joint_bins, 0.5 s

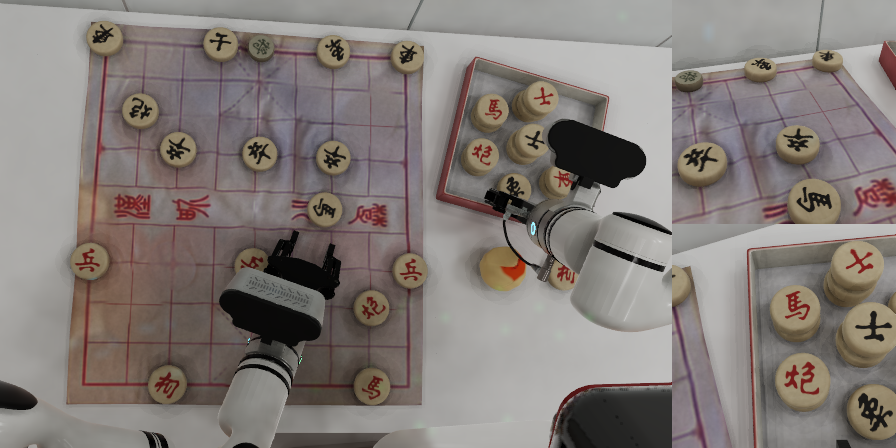R joints 43 113 -134 -99 -161 -100 271, 317 -122 62, 33 -12 -94, -34 -94 0, 57. L joints -19 -90 10 -104 52 66 61, 264 144 38, 69 -25 -68, -34 -94 0, 42. Camera 153 209 870, 17 -11 -98, -1 -99 11

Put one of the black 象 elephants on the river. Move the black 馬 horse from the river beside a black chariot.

133 118 127 153 137 156 122 236 108 126 112 132 103 116 131 237
